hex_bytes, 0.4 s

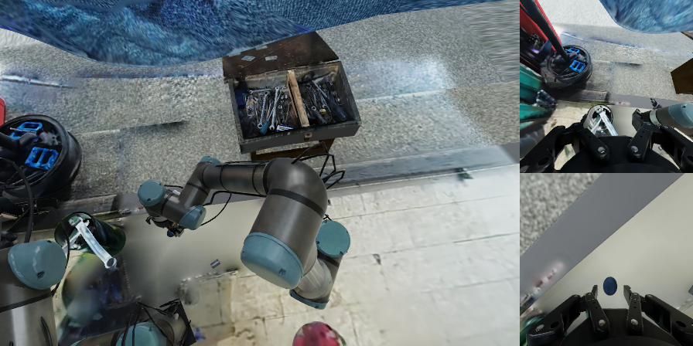R -337 1050 208, -9 98 -15, 85 0 -53, 58. L -548 669 183, -9 93 36, 97 0 25, 88. Camera 1083, 0 92 39, 100 0 0

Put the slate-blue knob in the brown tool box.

8007FE84A7FC8007E2CBB80080080080080080000E
